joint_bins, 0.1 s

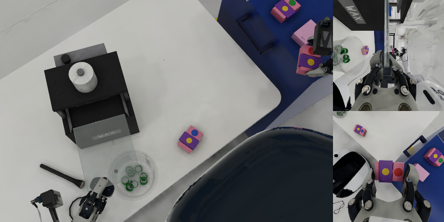R joints 9 34 -8 -114 -20 -46 30, 277 -475 263, 51 35 -78, 63 -78 6, 74. L joints 85 -76 -91 -92 -14 -8 -65, 386 98 180, 43 -90 1, -1 0 100, 9. Camera 207 51 1052, 24 -20 -95, -65 -76 0

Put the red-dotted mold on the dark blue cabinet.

128 123 122 144 128 129 124 121 128 128 128 128 128 128 128 0
